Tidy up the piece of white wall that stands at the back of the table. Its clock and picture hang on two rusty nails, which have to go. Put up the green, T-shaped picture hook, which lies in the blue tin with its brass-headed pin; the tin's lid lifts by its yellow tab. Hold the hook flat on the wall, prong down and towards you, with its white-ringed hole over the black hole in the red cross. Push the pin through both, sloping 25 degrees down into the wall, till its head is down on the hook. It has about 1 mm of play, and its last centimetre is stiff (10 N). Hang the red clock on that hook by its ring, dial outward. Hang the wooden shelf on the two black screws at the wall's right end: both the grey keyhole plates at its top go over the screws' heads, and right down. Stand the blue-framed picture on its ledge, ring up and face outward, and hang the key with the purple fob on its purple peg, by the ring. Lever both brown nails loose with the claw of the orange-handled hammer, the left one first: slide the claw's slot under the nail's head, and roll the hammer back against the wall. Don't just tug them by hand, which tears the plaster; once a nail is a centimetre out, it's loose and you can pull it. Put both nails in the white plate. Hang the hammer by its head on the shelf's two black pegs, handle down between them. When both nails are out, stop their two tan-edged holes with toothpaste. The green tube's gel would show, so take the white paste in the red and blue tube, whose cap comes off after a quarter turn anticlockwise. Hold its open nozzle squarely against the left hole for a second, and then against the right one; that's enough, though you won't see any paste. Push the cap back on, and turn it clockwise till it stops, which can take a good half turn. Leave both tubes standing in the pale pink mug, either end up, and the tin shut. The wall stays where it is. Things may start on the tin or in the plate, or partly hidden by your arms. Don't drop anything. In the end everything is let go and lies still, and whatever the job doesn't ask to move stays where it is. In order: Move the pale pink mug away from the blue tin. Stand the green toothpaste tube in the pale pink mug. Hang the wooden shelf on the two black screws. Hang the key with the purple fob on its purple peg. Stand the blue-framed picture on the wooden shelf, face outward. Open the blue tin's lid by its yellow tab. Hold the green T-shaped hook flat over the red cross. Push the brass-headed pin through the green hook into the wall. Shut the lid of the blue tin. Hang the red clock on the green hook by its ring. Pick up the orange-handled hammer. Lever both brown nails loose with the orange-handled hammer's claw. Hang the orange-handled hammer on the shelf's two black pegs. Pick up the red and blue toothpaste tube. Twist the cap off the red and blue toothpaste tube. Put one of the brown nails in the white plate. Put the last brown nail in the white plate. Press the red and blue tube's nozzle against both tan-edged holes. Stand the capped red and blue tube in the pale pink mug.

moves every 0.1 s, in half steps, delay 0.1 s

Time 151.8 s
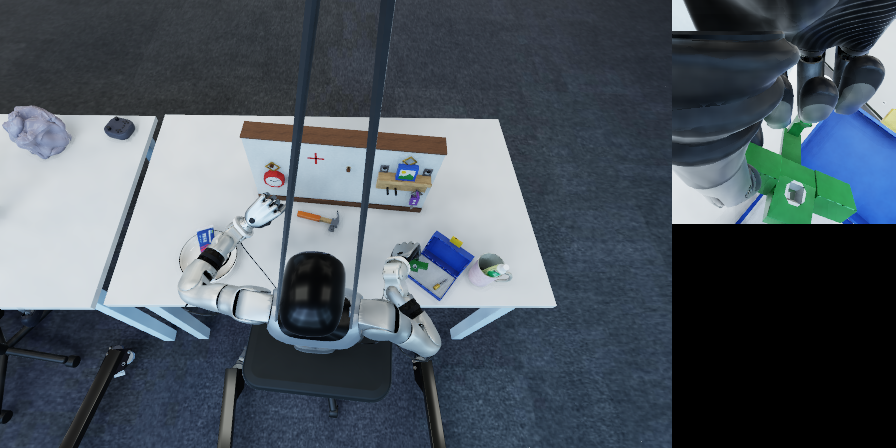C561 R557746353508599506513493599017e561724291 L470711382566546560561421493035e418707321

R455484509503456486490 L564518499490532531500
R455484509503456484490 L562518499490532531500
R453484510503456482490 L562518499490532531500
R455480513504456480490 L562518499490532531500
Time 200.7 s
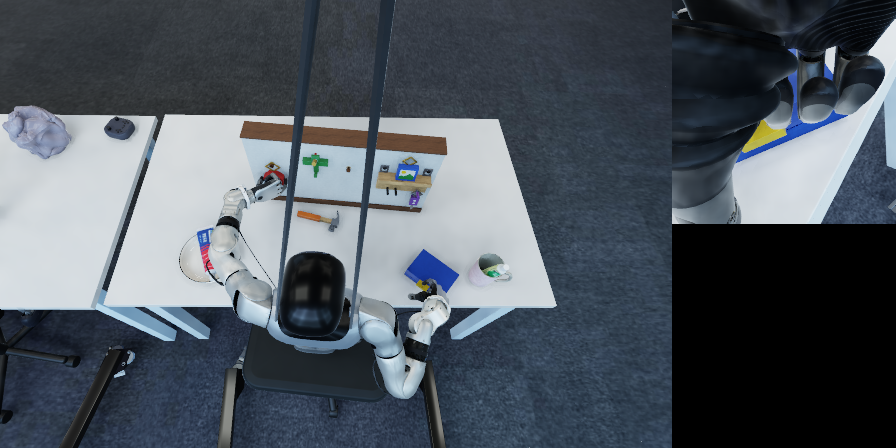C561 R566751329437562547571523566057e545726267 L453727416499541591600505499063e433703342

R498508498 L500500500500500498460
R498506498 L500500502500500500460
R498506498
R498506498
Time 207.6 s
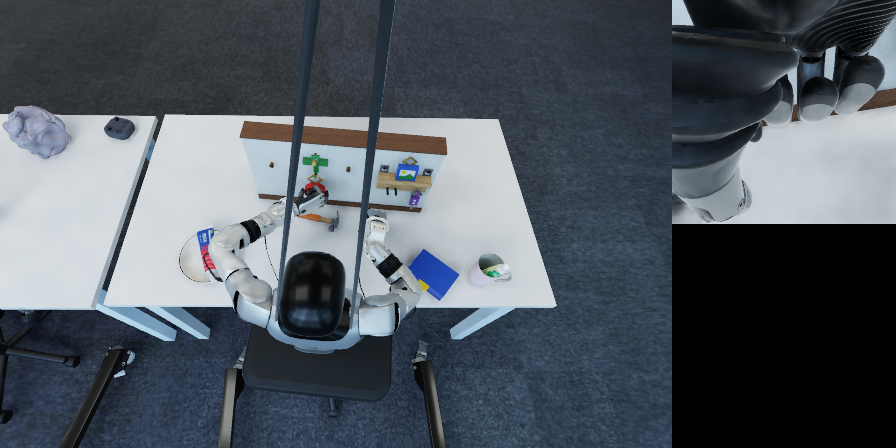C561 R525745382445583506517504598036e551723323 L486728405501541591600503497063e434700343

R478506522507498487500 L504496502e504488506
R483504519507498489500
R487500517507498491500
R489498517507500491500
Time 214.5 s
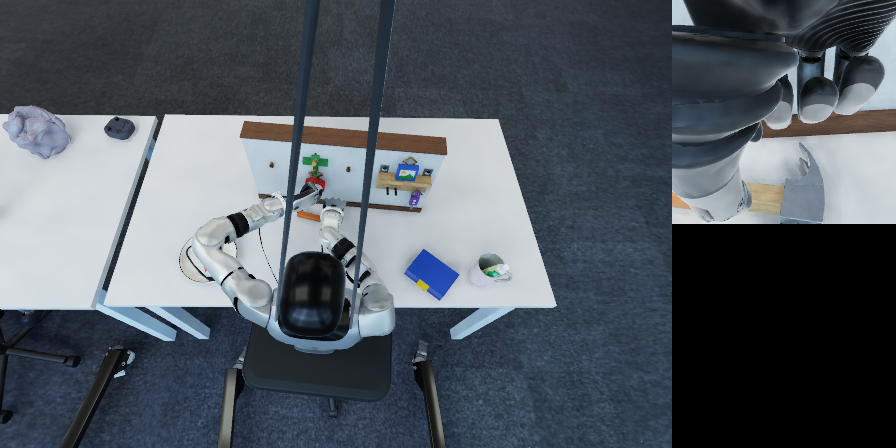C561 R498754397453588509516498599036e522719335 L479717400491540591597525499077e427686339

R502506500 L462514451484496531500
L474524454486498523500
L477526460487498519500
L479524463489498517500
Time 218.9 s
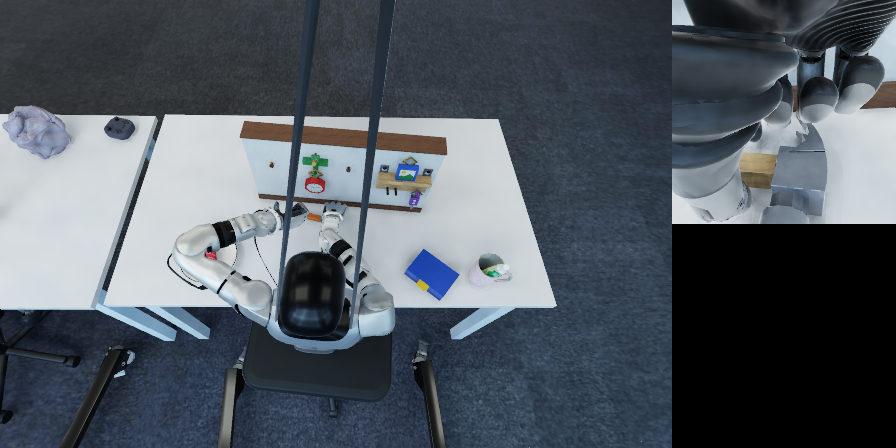C561 R498761398454588510515497599036e519720334 L470721385477545586587549497077e422679331

R500508494
R502508494
R502508496
R500506496
R502506496
R502506496
R502506496
R502506496
R502506496
R500506496
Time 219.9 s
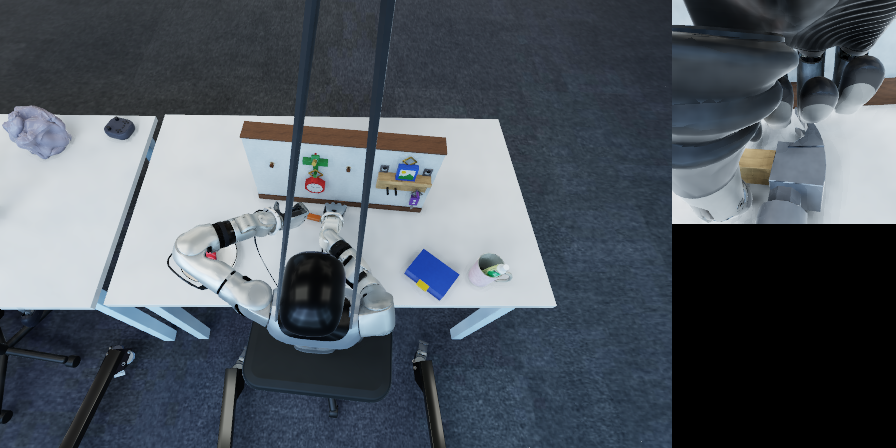C561 R498762397454588510515497599036e519720334 L470721385477545586587549497077e422679331

R500504498
hold
hold
hold
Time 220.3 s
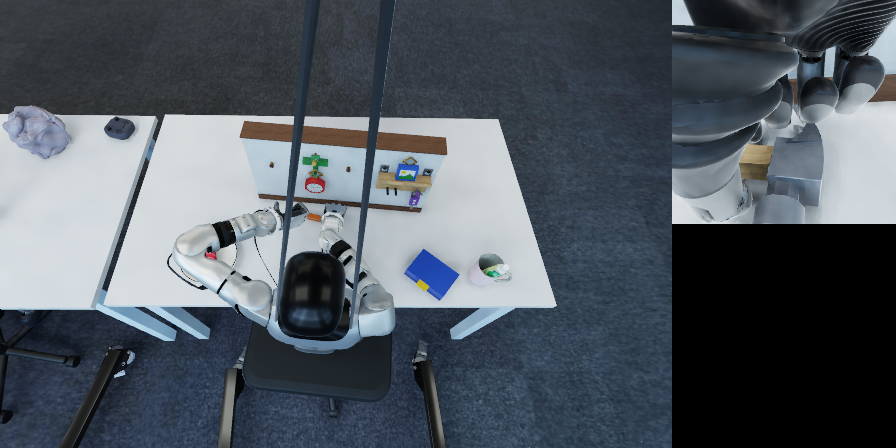C561 R499762397454588509515498599036e519720334 L470721385477545586587549497077e422679331

R500500500500500500464
R500502500500500500464
R500500500500500500490
R500500500500500500491
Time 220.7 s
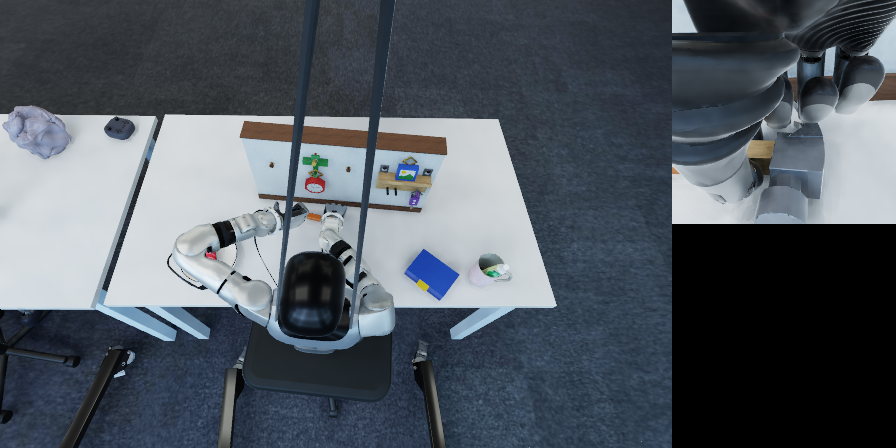C561 R498762397454588509516498599012e519720334 L470721385477545586587549497077e422679331

R500500500500500498491
hold
hold
hold
hold
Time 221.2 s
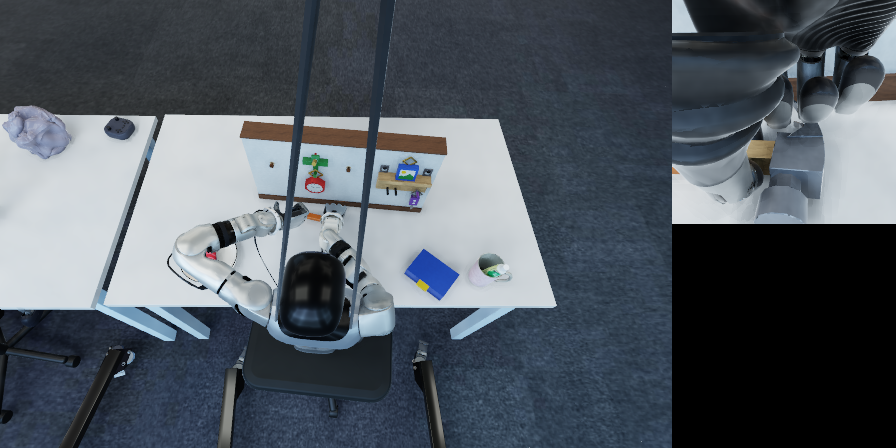C561 R498762397454588509515498599012e519720334 L470721385477545586587549497077e422678331

R503472488500498500491 L516456497500502504460
R506444475500496500491 L529414492499504508460
R510432475502488498491 L539400487499506510479
R507436481502480498491 L539420483493506511500
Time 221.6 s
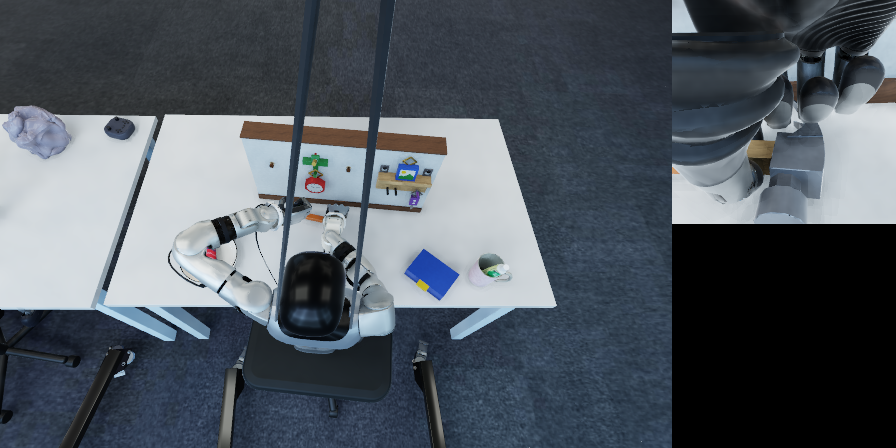C561 R501757394455589506514500599012e524721333 L474709384478543587585552495038e424674331

R513452483498476498491 L535430485493506511500
R509470487498484500491 L521452492496502506500
R511472489498480500491 L525454488497504508500
R519472491496476498491 L535450485499508510500
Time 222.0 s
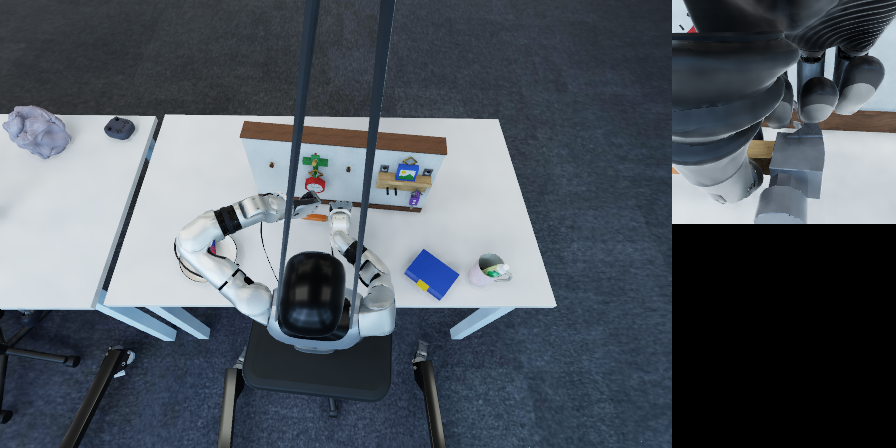C561 R503751391456590499502502600012e533721333 L479699382478544587582557492038e429667332

R529468490494472498491 L549434480501510514500
R525464488492468499491 L552448474501514518500
R525458488492464499491 L558460468502516522500
R519460492494470500491 L550474472504514520500
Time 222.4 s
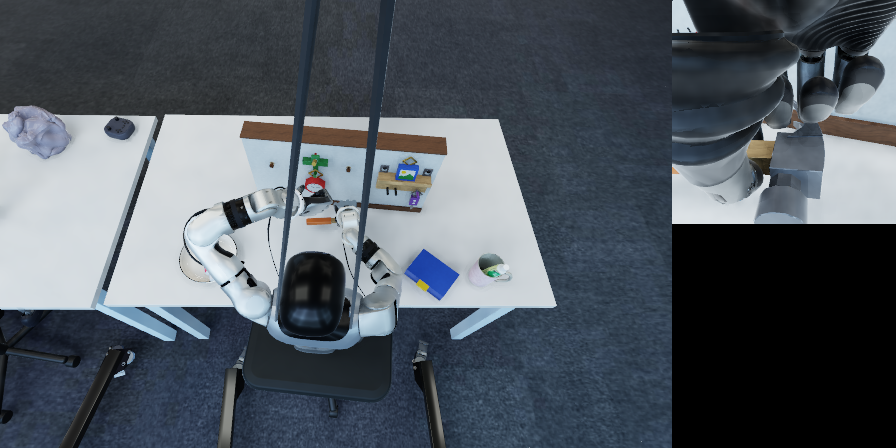C561 R510747389462591486485509598012e541719333 L489690377483540590573566484038e436661334

R517460491494468500491 L548498470505514518500
R517458491494468500491 L550518466509518517500e538496519
R522460494496472500491 L546524466509518517500e534500520
R512466495496478502491 L542536469511518515500
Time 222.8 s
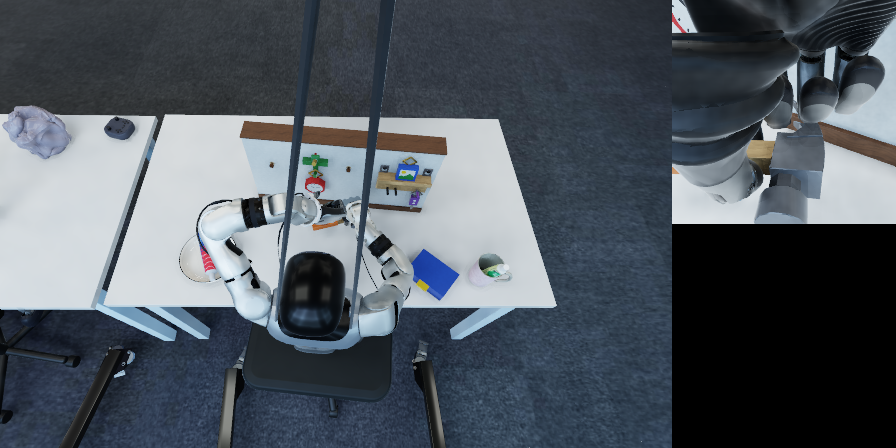C561 R513743387468591475468515594012e547715333 L498692371489535593563575479038e444658336

R508470497498482502491 L536548471511516513500
R510472499498486502491 L540560469511518511500
R512474501498488502491 L534566471511516511500
R510474501498488502491 L530570476511516509500
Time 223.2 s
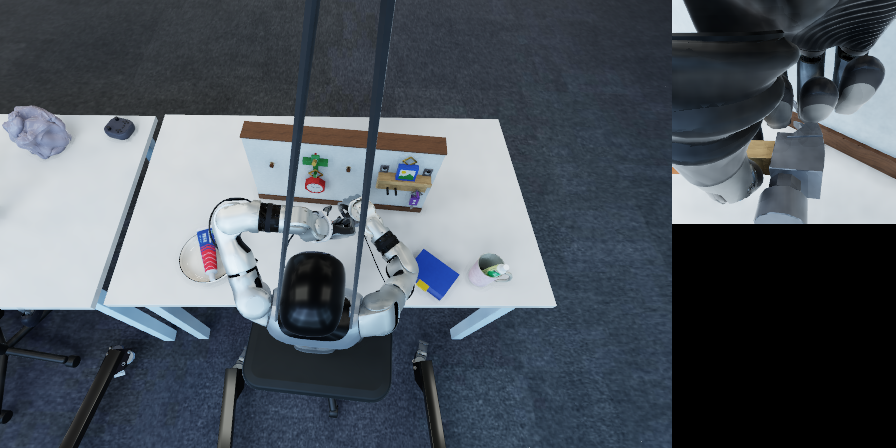C561 R514740385473591468458518589012e549712334 L505702365496529596553581477038e450660340

R510474501498488502491 L528572478513516507500
R508478503500494504491 L519544491512510503500
R508476503500494504491 L517544493510510503500
R508474503500492504491 L515554493510508503500
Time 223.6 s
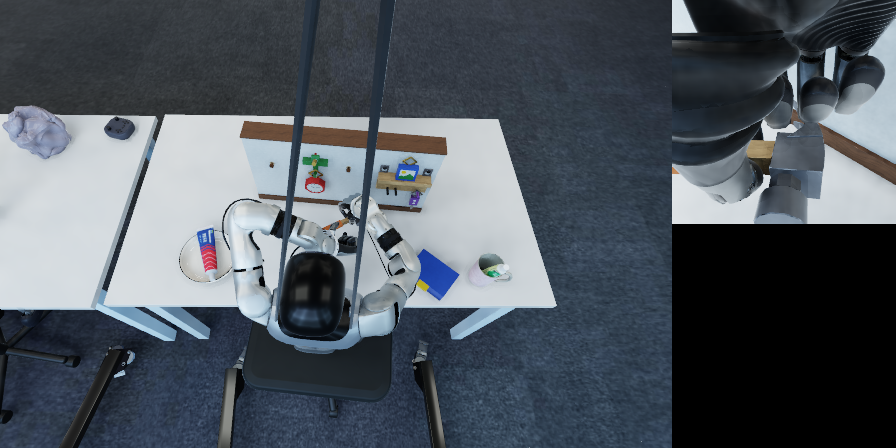C561 R515739385476590465452521585012e550710334 L508712361502525597548585477038e457666345

R510472501498490502490 L521570486510512505500
R508476501500492504490 L514546493510508501500
R508474501498490504490 L508518501508504499500e511526511
R510470499498486502490 L502500506506500498500e500512504
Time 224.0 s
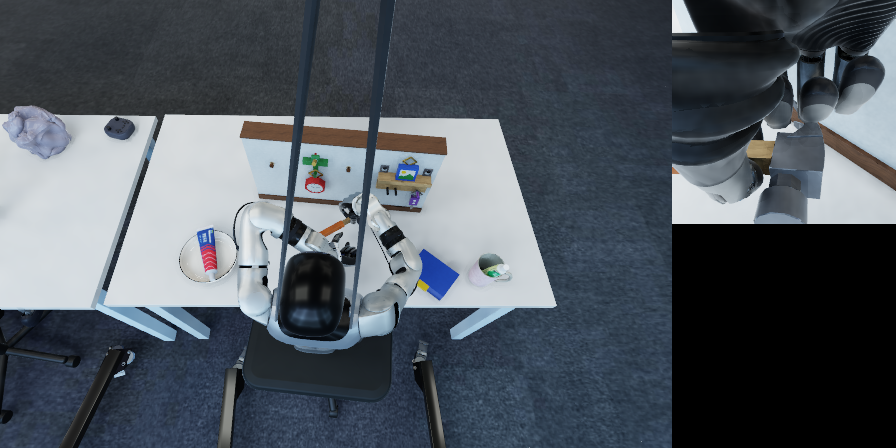C561 R516737384480590461447523582012e550708335 L510722359507523597545586477038e461671347

R510466499496482502490 L504498504
R508466497496480502490 L504494506
R506466498496480502490 L504496504
R508466497496480502490 L502496504
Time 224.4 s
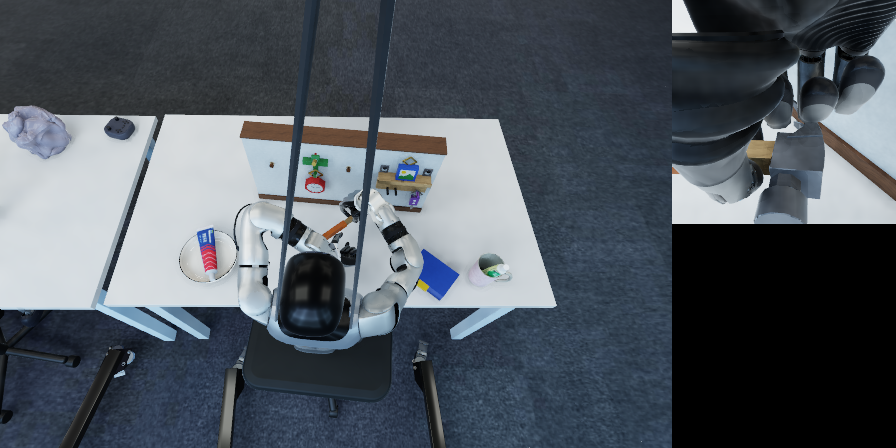C561 R517734383488589456437528573012e550704336 L510722359507522597545586477038e461673348

R506466496496480502490 L502496504
R504468496494480502490 L504496504
R502468496494480502490 L502496504
R500468494494480502490 L502496504
